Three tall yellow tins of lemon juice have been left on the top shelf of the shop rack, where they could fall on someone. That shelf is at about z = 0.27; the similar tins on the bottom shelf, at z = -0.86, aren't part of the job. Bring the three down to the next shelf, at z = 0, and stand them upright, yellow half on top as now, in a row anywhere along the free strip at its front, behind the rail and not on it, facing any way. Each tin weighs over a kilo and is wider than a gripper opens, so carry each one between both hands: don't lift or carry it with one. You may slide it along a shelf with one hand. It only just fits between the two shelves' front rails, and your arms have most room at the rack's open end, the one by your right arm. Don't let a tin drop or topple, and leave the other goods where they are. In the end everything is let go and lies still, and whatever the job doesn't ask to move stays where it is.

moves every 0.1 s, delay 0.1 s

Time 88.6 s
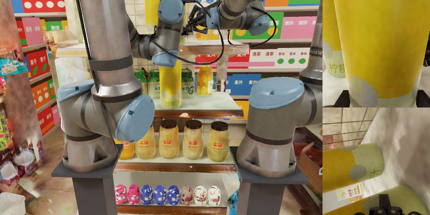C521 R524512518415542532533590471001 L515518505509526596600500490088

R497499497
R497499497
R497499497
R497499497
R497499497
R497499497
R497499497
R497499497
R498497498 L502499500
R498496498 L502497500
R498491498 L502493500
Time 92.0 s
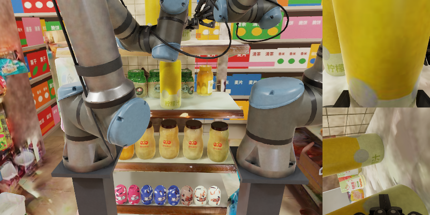C521 R530506505417542536532590470000 L519512493513526596599501486087

R505499483 L507498484500502499490
R505499483500501501500 L507498485
R505499483 L507498485500503499490
R506499483500501500500 L508498485
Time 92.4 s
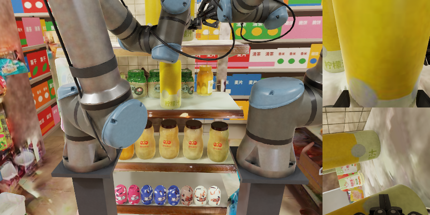C521 R532506499417542538531590469000 L521512487515526595599501484087

R503499487 L505498489
R504499488500501500500 L506498490501502500490
R505499488500502501500 L507498489
R507499484 L509498486500503500490
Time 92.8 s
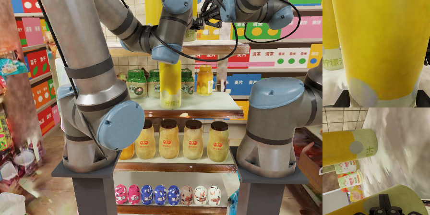C521 R534506495418542539531590469000 L523512483517526595598501482087

R504499489 L506499491
R505499490500501500500 L506498492500503499490
R506499488 L508498491
R509499485500502500500 L510498487501503499490
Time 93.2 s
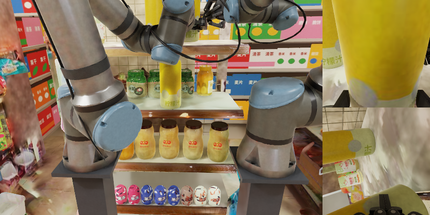C521 R537506491419542541530590468000 L525512480520526595598501480087

R509499485500502500500 L510498488500503499490
R509499486500503501500 L510498488500504499490
R509500485499503501500 L510498488500504500490
R509499486 L510498488501503500490
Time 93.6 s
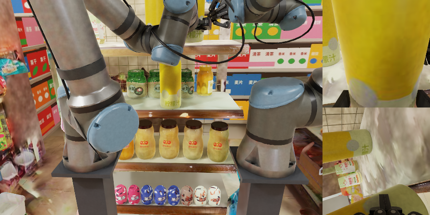C521 R540506487421542544529590467000 L529512475523526594597501476087

R507499489500501500500 L508498490
R507499489500501500500 L508498491500502499490
R507500488500503500500 L508498490500503499490
R509500486500503500500 L510498488500504499490
